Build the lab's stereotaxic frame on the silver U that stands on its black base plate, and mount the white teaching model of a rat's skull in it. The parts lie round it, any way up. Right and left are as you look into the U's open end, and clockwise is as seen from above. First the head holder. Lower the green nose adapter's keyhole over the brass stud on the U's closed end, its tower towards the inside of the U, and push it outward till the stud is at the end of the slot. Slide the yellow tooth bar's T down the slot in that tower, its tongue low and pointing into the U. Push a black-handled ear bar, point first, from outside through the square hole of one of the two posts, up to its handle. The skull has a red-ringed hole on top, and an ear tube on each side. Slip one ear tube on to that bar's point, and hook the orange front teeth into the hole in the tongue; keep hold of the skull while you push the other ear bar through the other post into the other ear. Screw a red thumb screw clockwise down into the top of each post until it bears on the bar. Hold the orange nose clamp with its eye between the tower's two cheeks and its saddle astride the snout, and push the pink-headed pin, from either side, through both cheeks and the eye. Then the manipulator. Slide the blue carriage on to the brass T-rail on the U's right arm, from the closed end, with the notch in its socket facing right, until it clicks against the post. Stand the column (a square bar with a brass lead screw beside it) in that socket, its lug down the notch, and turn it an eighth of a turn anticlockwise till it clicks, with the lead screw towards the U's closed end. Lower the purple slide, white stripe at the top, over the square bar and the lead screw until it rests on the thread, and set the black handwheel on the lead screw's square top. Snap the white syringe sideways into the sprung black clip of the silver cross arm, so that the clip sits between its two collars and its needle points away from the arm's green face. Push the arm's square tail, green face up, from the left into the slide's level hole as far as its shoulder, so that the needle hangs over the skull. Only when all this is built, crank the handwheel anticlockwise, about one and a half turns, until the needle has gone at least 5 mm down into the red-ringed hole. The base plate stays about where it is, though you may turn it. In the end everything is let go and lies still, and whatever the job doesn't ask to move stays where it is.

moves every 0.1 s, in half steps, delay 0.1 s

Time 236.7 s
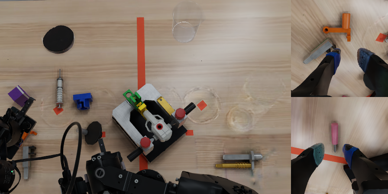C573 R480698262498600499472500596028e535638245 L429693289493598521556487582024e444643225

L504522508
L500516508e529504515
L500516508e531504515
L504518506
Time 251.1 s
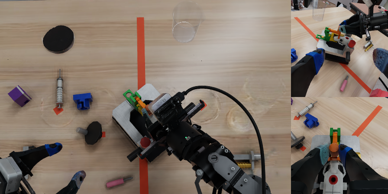C573 R499674302443550565576502565013e568636229 L469654270574513566567473431069e414613196

R496498500
hold
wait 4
R500504500
R498508502502500500490
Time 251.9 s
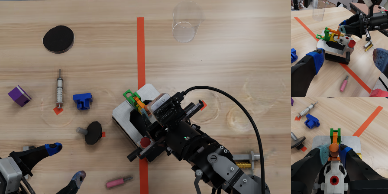C573 R499674302443550565576503565013e567636229 L469654270574513566567473431069e414613196

R498510502504500498490
R498510500
R500506500
hold
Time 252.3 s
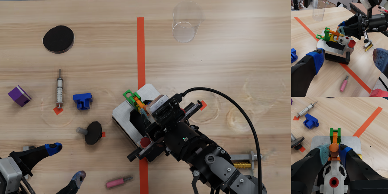C573 R499675302443549566576501565013e567637229 L469654270574513566567473431069e414613196

hold
hold
L504520494497508512500
L509538488495516526500
L511548486492520534461
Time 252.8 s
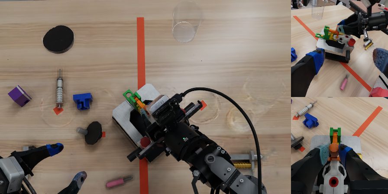C573 R499676302443549566576501565013e567637229 L469656269575517564566475429069e414613197

L511546488495520532461
L513546489495520532474e491498528
L513546487495520532492e493500528
L513544487495522532500
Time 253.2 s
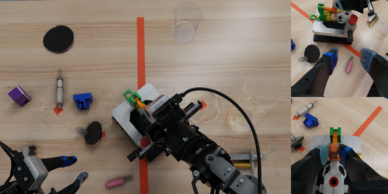C573 R499676302443549566576501565013e567637229 L471667267576538552561486422031e413614201

L513544489495522530500
L513542489495520530500
L515544487495520530500
L517542487495520530500
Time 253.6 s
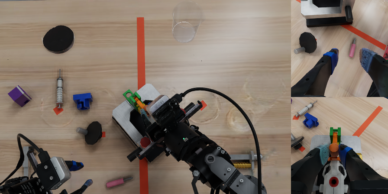C573 R499676302443549566576501565013e567637229 L472677264571558539551495414030e413616205

L517542489495520530500
L517542489495522528500e511526529
L517540489495522528500e511524533
L508524494497512518500
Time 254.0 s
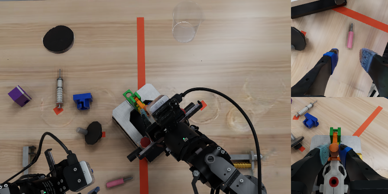C573 R499676302443549566576501565013e567637229 L475686261562574526538501407030e415621209

L510520496497510514500
L506528494497510518500
L510526494497512516500
L506518494498508510500
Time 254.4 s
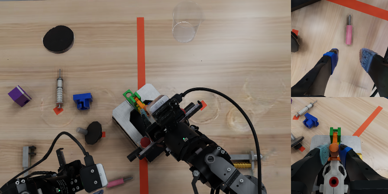C573 R499676302443549566576501565013e567637229 L476691260553582520531503405030e417625212

L508514498e501502518
L506516498500502504500e499500518
L506514502
L506514502500502502500
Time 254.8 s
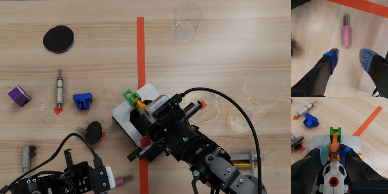C573 R499676302443549566576501565013e567637229 L477694259551584518528503404030e418626215

L506516502500502502500
L506512500
L504506500
L504502500
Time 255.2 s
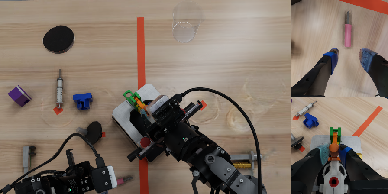C573 R499676302443549566576501565013e567637229 L477697259550585517527504404030e419628215

L504500500
L504500500
L504500500
hold
hold
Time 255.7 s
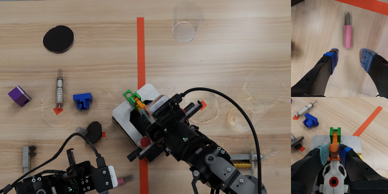C573 R499676302443549566576501565013e567637229 L478697259550585518527504404030e420628216

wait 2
L510514502
L518522505502498498500
L516518503
L510516502
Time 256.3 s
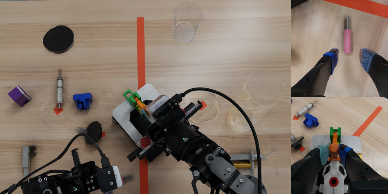C573 R499676302443549566576501565013e567637229 L480699260551584518527504404030e422630216

L508518502
L508516504
L502510504e499498514
L504508504e499498514
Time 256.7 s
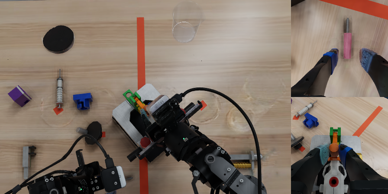C573 R499676302443549566576501565013e567637229 L482702260551584518527504404030e424632217

L504510502
L502514504
L506512502
L504506502500500500470
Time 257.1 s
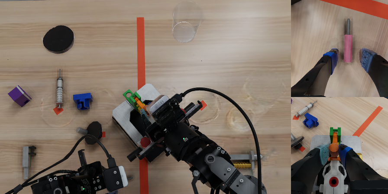C573 R499676302443549566576501565013e567637229 L483705260551584518527504404030e424632219

L500502502500500500470
L500500502500500500483
L500500502500498500489
L502500500500500498489
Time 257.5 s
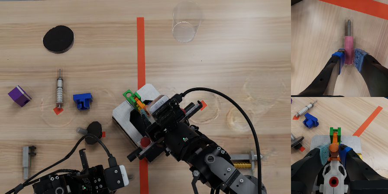C573 R499676302443549566576501565013e567637229 L483705261550584518527504404011e425633219

L502498500500500498489
hold
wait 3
L488462501496496498490
L476424503492492498490
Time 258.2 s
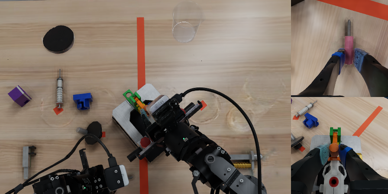C573 R499676302443549566576501565013e567637229 L483704260551584517528503404011e424632219

L463412518486488493490
L463418526480484489490
L464432542480482491490
L472440551482482489490
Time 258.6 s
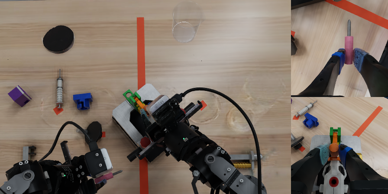C573 R499676302443549566576501565013e567637229 L477688263555583511537488408011e418626219

L485456561480480489490
L487470569478480493490
L505482576480480491490e523508559
L516490579482482489490e531512563
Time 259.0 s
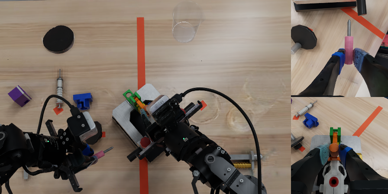C573 R499676302443549566576501565013e567637229 L475680274560580506548470417011e418624227

L512500555486488493490
L512504547490490496490
L516508539490492496490
L518506537492492496490
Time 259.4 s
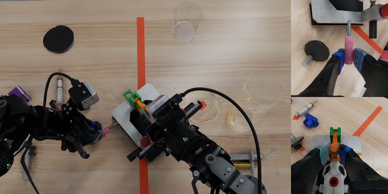C573 R499676302443549566576501565013e567637229 L478680286564577505553460425011e424627236

L513506531494494498490
L511506525494496498490
L511504519
L511502515
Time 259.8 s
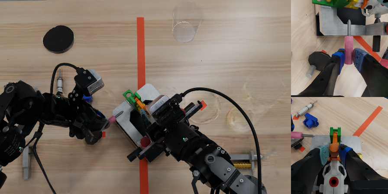C573 R499676302443549566576501565013e567637229 L480681292565576504555456429011e429628241

L512502511
L512502511498500500490
L512502511e520510507
L510500510e520510507
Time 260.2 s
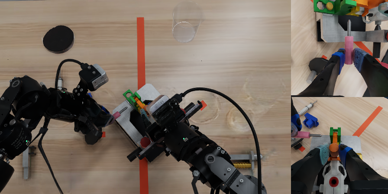C573 R499676302443549566576501565013e567637229 L483681294565576503555455430011e432628244

L508498506
hold
hold
hold
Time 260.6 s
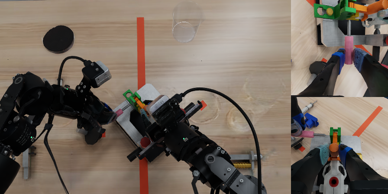C573 R499676302443549566576501565013e567637229 L484681295566575503555455430011e434629244

L500502500502494496490
L502502502506488492490
L502502500506492494490
hold
hold
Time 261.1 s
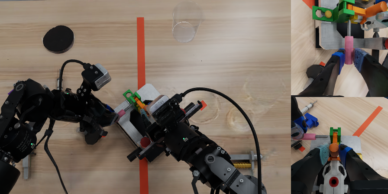C573 R499676302443549566576501565013e567637229 L485681295568573508556455431011e433631242

L498498504
L498498504
hold
L502500504500500502490
L504500506500502502490
L506498508
L506496510500500498490
